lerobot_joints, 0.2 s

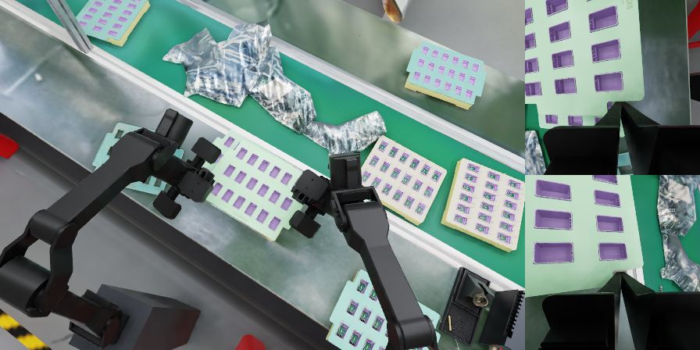R joints 30 119 97 -34 -10 -47, 444 -16 105, 38 42 -82, 92 -25 30, 0. L joints -4 99 75 -52 20 101, 358 224 102, 19 -35 -92, -92 25 -29, 0. Camera 141 3 855, 36 13 -92, 37 -93 2
{"right_j1.pos": 29.7, "right_j2.pos": 119.2, "right_j3.pos": 96.8, "right_j4.pos": -34.2, "right_j5.pos": -10.2, "right_j6.pos": -46.9, "right_grip.pos": 0, "left_j1.pos": -4.0, "left_j2.pos": 98.9, "left_j3.pos": 74.7, "left_j4.pos": -52.4, "left_j5.pos": 19.6, "left_j6.pos": 101.5, "left_grip.pos": 0}

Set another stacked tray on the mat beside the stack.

{"right_j1.pos": 30.6, "right_j2.pos": 116.3, "right_j3.pos": 93.1, "right_j4.pos": -33.5, "right_j5.pos": -10.5, "right_j6.pos": -46.7, "right_grip.pos": 0, "left_j1.pos": -6.6, "left_j2.pos": 96.9, "left_j3.pos": 72.8, "left_j4.pos": -51.0, "left_j5.pos": 20.3, "left_j6.pos": 99.6, "left_grip.pos": 0}
